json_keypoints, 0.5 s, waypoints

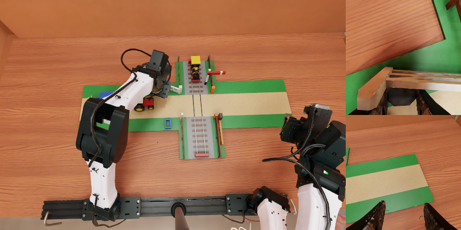R 258 -358 184, 78 -21 -58, -26 -97 0, 43. L 455 79 26, 31 -11 -94, -35 -94 -1, 34. Camera 61 35 795, 34 -1 -94, -3 -100 0
{"right": {"points": [163.8, -333.2, 253.9, 266.2, -327.9, 183.9, 249.8, -388.9, 183.9]}, "left": {"points": [417.8, 91.7, 139.5, 445.8, 53.9, 25.9, 464.4, 104.2, 26.4]}}

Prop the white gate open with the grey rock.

{"right": {"points": [163.6, -332.6, 253.7, 266.3, -327.9, 184.1, 249.6, -389.0, 184.1]}, "left": {"points": [416.8, 88.5, 134.2, 444.4, 54.2, 20.5, 460.3, 94.7, 20.4]}}
